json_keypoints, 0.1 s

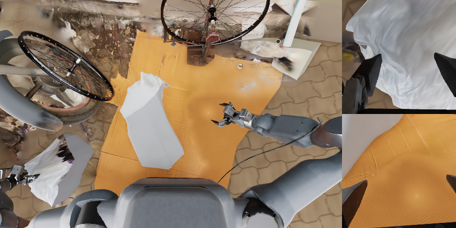R 413 -219 232, 37 62 -70, 87 -49 3, 101. L 65 821 144, 22 -2 -98, -13 -99 -1, 66. Camera 153 0 1319, 22 2 -97, 1 -100 -2
{"right": {"points": [368.4, -293.3, 315.9, 359.8, -189.7, 230.7, 465.4, -249.2, 233.9]}, "left": {"points": [39.1, 823.3, 260.8, 59.7, 778.4, 143.4, 70.8, 863.2, 144.1]}}

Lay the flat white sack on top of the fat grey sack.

{"right": {"points": [368.5, -293.1, 316.0, 359.9, -189.4, 230.8, 465.5, -249.1, 234.0]}, "left": {"points": [40.0, 821.6, 250.5, 60.5, 776.1, 133.2, 71.5, 861.2, 133.5]}}
